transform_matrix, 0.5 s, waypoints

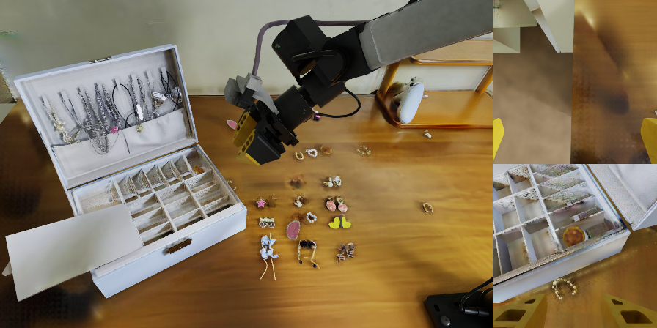R 276 -59 85, -13 75 -65, 99 8 -11, 36. L 270 445 304, 46 -1 -89, 0 -100 1, 94. Camera -119 -15 453, 69 -10 -71, -9 -99 4
right matrix: 0.029 0.991 -0.128 0.276 0.657 0.078 0.750 -0.059 0.753 -0.105 -0.649 0.085; gripper: 0.036
left matrix: 0.887 0.002 0.461 0.270 0.007 -1.000 -0.010 0.445 0.461 0.012 -0.887 0.304; gripper: 0.094

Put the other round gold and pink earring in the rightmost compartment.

right matrix: 0.093 0.995 0.024 0.325 0.963 -0.096 0.253 -0.174 0.254 0.000 -0.967 0.088; gripper: 0.043
left matrix: 0.887 0.002 0.462 0.270 0.008 -1.000 -0.010 0.445 0.462 0.012 -0.887 0.304
